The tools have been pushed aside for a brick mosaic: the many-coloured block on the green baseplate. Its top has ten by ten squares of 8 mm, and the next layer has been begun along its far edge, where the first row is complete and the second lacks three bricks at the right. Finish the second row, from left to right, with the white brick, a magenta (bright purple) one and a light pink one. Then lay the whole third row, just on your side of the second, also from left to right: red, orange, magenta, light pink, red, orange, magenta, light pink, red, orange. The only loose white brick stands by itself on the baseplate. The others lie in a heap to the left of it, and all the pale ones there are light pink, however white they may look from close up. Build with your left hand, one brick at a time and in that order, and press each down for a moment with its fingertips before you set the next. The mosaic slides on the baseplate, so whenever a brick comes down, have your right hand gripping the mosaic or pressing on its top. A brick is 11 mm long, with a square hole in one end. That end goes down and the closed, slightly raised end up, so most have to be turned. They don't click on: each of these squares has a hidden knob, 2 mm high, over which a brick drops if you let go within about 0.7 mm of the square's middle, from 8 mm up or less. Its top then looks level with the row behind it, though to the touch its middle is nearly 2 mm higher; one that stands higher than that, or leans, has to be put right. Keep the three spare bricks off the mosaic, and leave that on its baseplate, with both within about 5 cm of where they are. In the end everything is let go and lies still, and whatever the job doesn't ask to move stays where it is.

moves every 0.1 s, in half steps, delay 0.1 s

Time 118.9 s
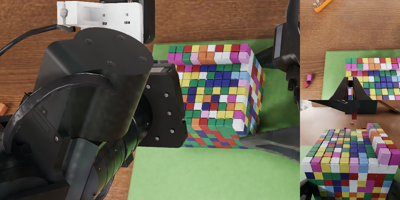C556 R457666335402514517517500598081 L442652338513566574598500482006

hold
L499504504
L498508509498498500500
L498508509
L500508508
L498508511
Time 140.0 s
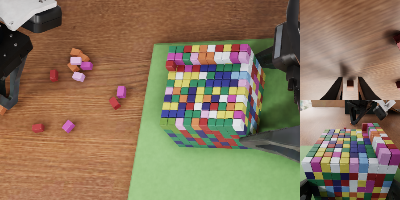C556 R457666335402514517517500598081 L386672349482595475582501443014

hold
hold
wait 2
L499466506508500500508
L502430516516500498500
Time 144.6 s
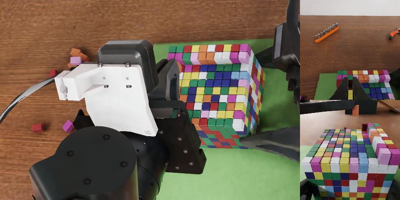C556 R457666335402514517517500598081 L445650337519531593598498481006

L494508501
L496504501
hold
hold
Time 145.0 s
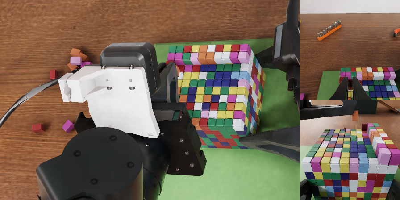C556 R457666335402514517517500598081 L444651337518531593598499482006

hold
hold
hold
L497506503
L495510507498498500500
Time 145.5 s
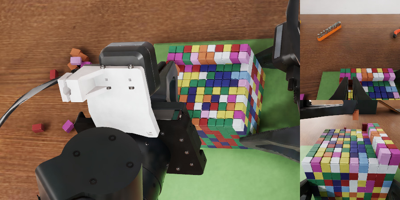C556 R457666335402514517517500598081 L445651338518531594598499482006

L495514505
L497512507
L498510511
L498508511
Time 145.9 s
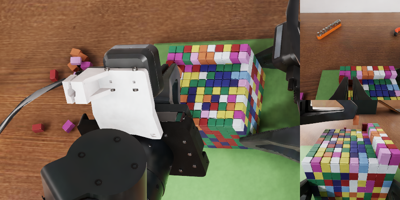C556 R457666335402514517517500598081 L444653338517531593598499482006

L500506510
L502502508
L504502507498502500500
L504500507
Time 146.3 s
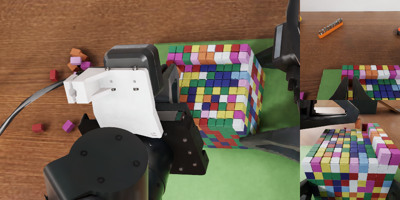C556 R457666335402514517517500598081 L444654338516531594599500483006

L504500507
L503502505
L503502503
L503502503
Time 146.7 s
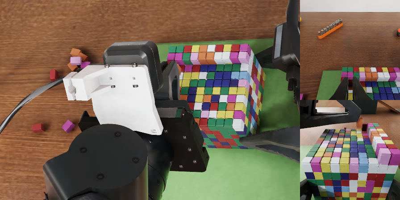C556 R457666335402514517517500598081 L444653339516531594599499483006

hold
hold
hold
hold
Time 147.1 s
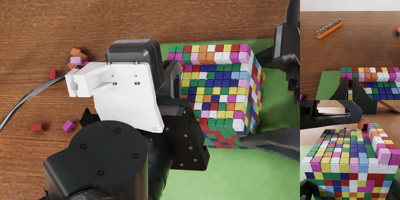C556 R457666335402514517517500598081 L444654339517532593598499482006

hold
L498500502
L499502504
L499502506
L499504506
L501500506
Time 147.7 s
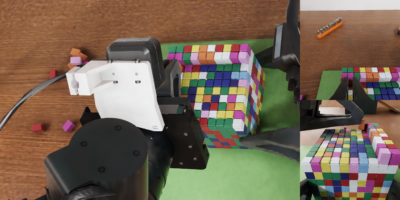C556 R457666335402514517517500598081 L444654340517533593598500482006

L501500506
L501498506
L501498506
L501498504
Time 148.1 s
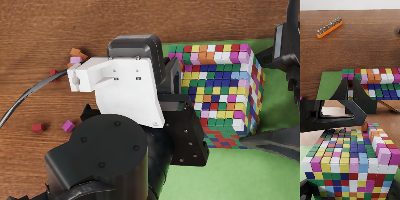C556 R457666335402514517517500598081 L444655341517533593598500482006

hold
hold
hold
hold
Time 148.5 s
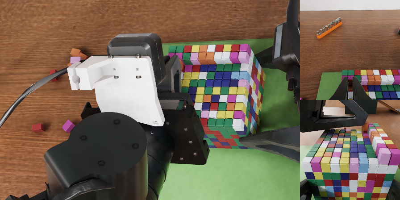C556 R457666335402514517517500598081 L444654341517533593598500482006

hold
hold
L500500500500500500526
L500500500500500500526
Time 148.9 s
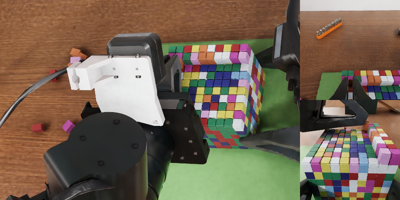C556 R457666335402514517517500598081 L444654341517532593598500482018

L500500500500500500514
hold
hold
hold
L500498500500500500469
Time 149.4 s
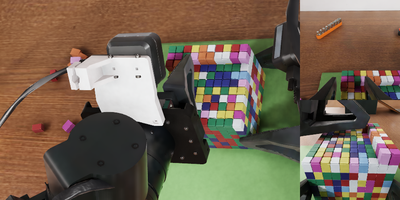C556 R457666335402514517517500598081 L444654341517532593598500482032

L500496500500500500469
L500496502500500500490
L503496505
L506496507
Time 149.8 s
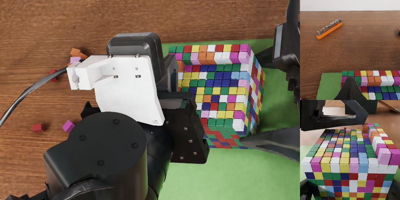C556 R457666335402514517517500598081 L444654341517532593598500482000

L506498507
L503508503
L500516500
L499518496497502505500
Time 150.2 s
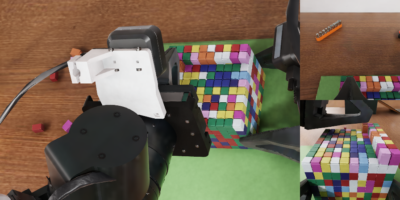C556 R457666335402514517517500598081 L445654343517532593598499483000

L497518495495502505500
L497514495495502505500
L499514494495502505500
L497512495495502505500
L497512495495502503500
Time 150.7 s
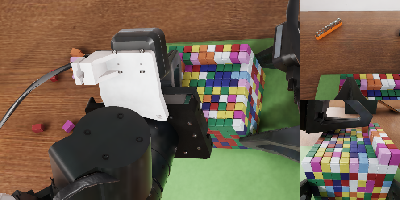C556 R457666335402514517517500598081 L445655343517532593598500482000

L497512495
L497512495
L497512495
L495512495
